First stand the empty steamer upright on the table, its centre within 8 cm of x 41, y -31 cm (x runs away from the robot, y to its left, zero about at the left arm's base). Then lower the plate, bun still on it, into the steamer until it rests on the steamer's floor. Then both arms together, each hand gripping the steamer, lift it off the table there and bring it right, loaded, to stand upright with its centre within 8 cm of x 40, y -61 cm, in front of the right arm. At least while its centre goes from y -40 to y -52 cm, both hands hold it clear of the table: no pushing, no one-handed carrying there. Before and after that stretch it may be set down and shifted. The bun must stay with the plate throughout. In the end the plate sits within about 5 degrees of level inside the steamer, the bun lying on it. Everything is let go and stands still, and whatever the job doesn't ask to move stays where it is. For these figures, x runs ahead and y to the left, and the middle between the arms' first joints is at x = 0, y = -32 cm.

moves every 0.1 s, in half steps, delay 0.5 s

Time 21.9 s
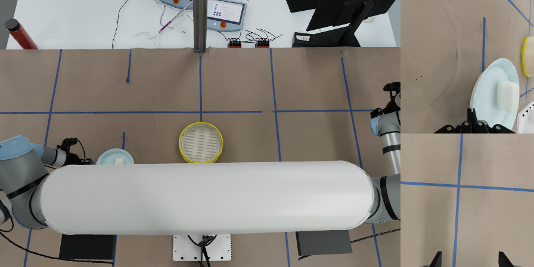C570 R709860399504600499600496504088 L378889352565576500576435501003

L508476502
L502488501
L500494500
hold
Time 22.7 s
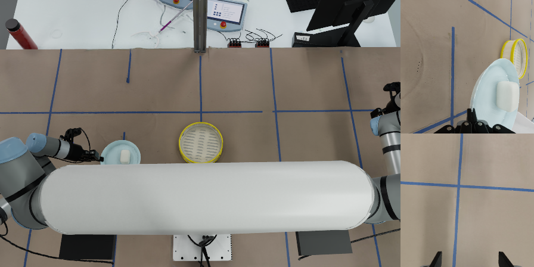C570 R709860399504600499600496504088 L386874354565576500576435501003

L509504508
L542514528501500503498
L590528557
L650542588499500506498
L713550612499500509498
L680542592499500506498
L720538596499500509498
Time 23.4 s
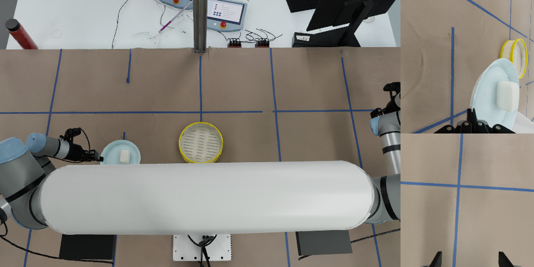C570 R709860399504600499600496504088 L386873355565576501576435501003

L755532593499500509498
L710522573500500507498
L743514570499500509498
L761502559501500510498
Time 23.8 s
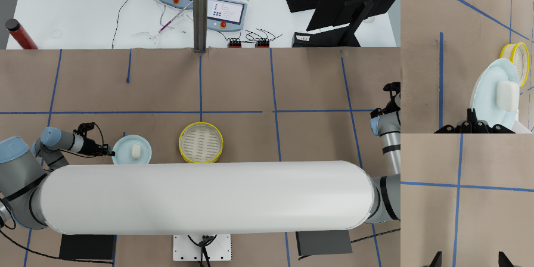C570 R709860399504600499600496504088 L407879367562578500578438501003

L712498544499500509498
L724488535499502509498
L717480524499502509498
L703476515500502507498
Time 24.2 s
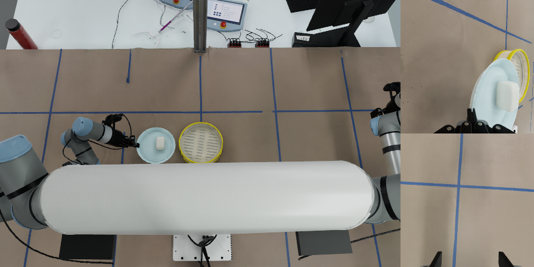C570 R709860399504600499600496504088 L431882376560580501580440501003

L667476510500502507498
L615482504
L570488500
L538494499
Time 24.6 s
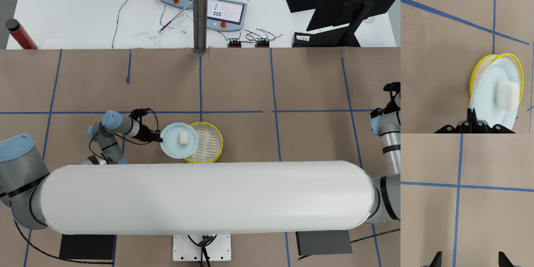C570 R709860399504600499600496504088 L458882382557582500582443501003

L520498498
L510500499
hold
hold
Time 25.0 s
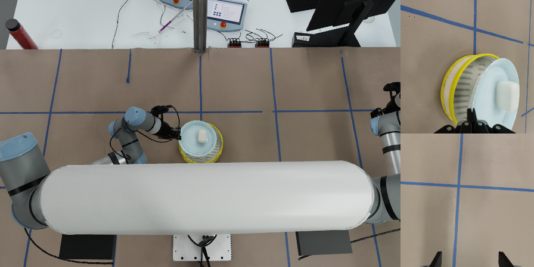C570 R709860399504600499600496504088 L477879383554584500584446501003

L494500499
L493500500
L493500500
L493500500
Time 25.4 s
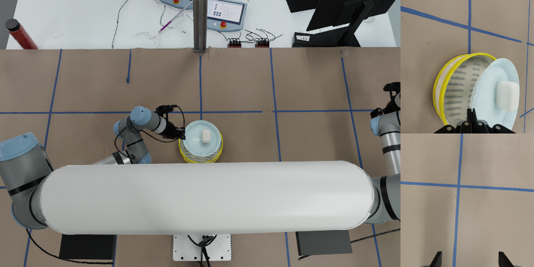C570 R709860399504600499600496504088 L480879383554584500584446500003

L496500500
hold
hold
hold
hold
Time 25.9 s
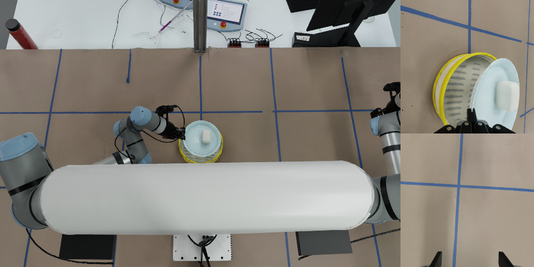C570 R709860399504600499600496504088 L479879382554584500584446500003

hold
hold
L502512501
L502522501
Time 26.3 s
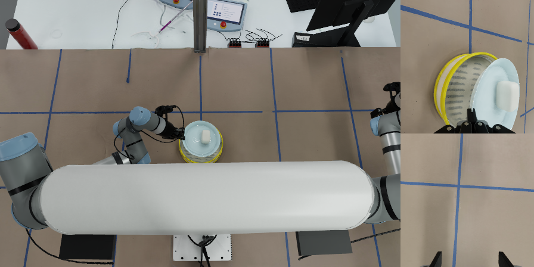C570 R709860399504600499600496504088 L479879383554584500584446500003

L502524501
L502532497
L503534495
L505534496
L505534496
L504532498
L504530498
L504528498
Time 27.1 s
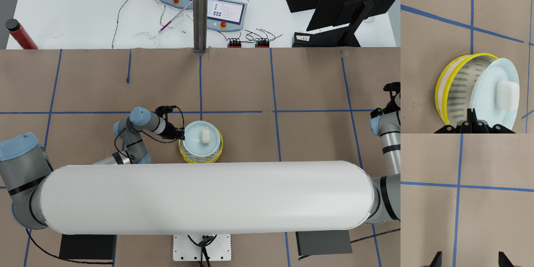C570 R709860399504600499600496504088 L478882383554584500584446501003

L504522498
L505520496
L505518496
L505518496
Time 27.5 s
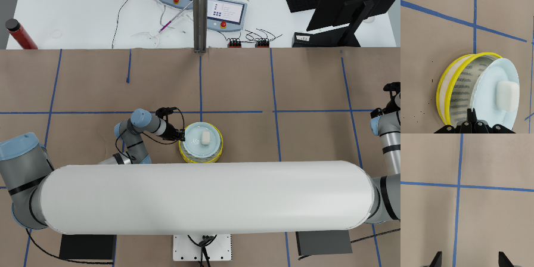C570 R709860399504600499600496504088 L479885383554584500584446501003

L502518497
L502518497
L502516497
L502514497
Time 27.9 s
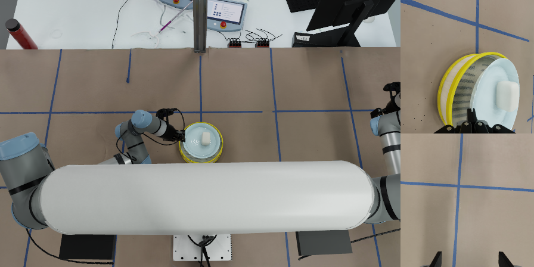C570 R709860399504600499600496504088 L479888383554584500584446501003

L504514498
L504512498
L505512496
L503512495
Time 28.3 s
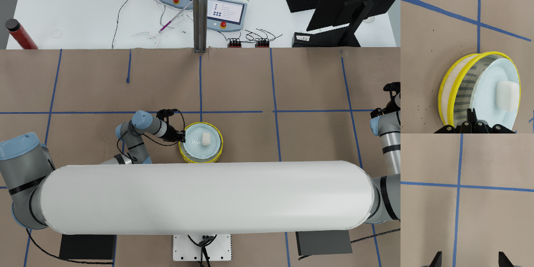C570 R709860399504600499600496504088 L479890383554584500584446501003

L503510495
L502510497
L502510497
L502510497
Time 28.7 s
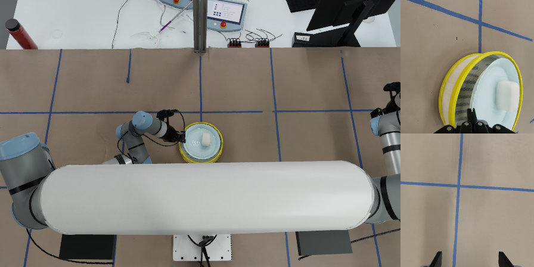C570 R709860399504600499600496504088 L479891383554584500584446501003

L504510498
L504510498
L504510498
L502510497
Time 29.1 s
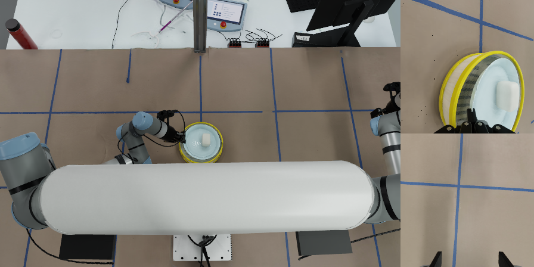C570 R709860399504600499600496504088 L479892383554584500584446501003

L502510497
L503508495
L503506495
L502504497
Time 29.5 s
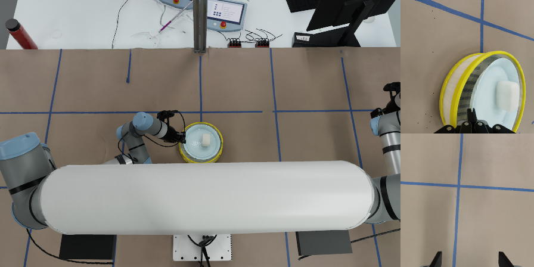C570 R709860399504600499600496504088 L479893383554584500584446501003

L502502497
L502502497
L502502497
L502502497
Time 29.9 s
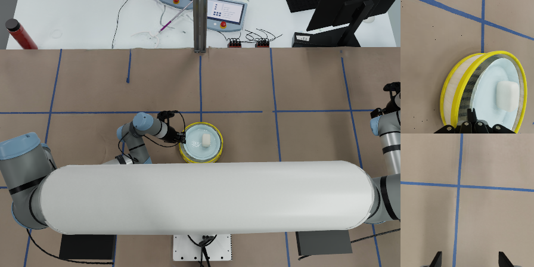C570 R709860399504600499600496504088 L479894383554584500584446501003

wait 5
L499500502500498500514
hold
hold
hold
L500500500500500500496
L498500499500500500489
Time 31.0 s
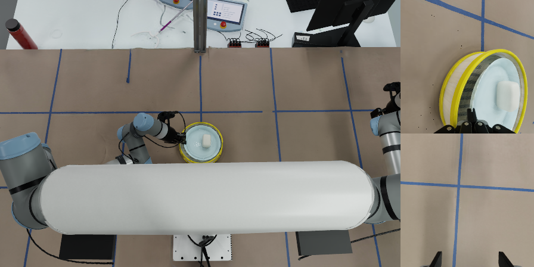C570 R709860399504600499600496504088 L480894382554584500584446500003

L498500499500500500489
L498500499500500500489
hold
hold
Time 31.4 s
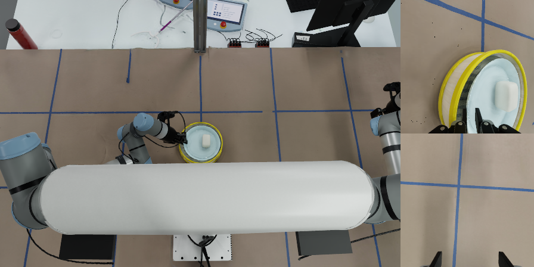C570 R709860399504600499600496504088 L480894383554584500584446501017

hold
hold
hold
hold
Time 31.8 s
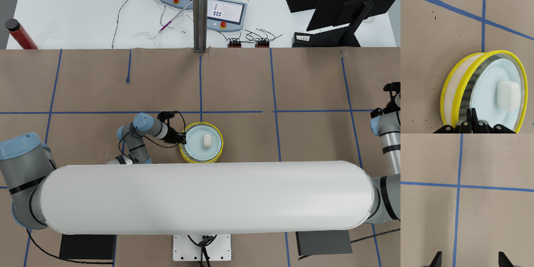C570 R709860399504600499600496504088 L480894383554584500584446501005

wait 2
L498494499
L496490500
L491480499
L486474501
L479470504500500516495
L475466503499500532514
L475468503499500548506
L473470502500500558506
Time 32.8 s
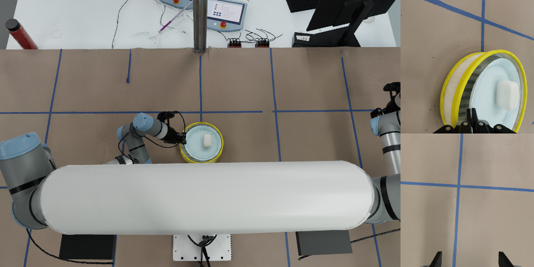C570 R709860399504600499600496504088 L480893382554584500584446501005

L477474503501500557516
L480482502501500552509
L485488498500502547500
L488492497500502539507
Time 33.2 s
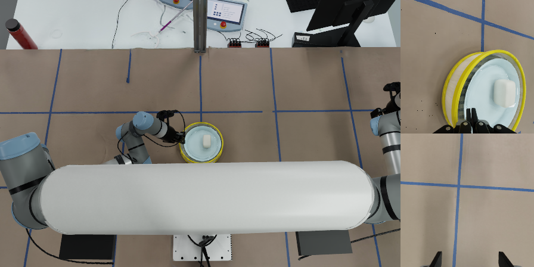C570 R709860399504600499600496504088 L477890382547588500588453501003

L489494498500502539513
L491498499500500539510
L491500499498500541510
L494500499499500532510
